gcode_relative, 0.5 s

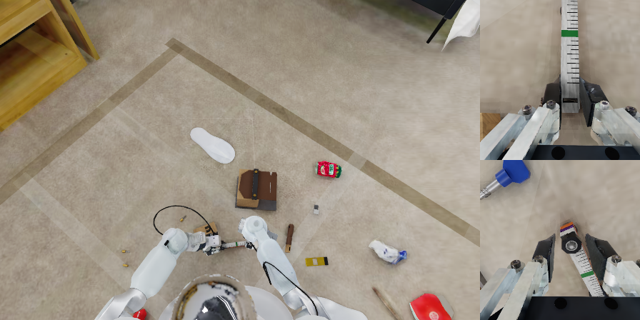R 367 -111 45, 2 -1 -100, -95 31 -2, 32. L 356 5 15, 7 -67 -74, -99 -11 1, 18. Camera 80 -30 1531, 43 -2 -90, -1 -100 2

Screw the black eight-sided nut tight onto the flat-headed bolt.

T1 G91 G1 X-0.7 Y1.1 Z-0.3 A-0.9 B-0.1 C44.9 S34.5
T2 G91 G1 X-0.1 Y-0.3 Z0.4 A0.0 B0.0 C0.0 S14.7
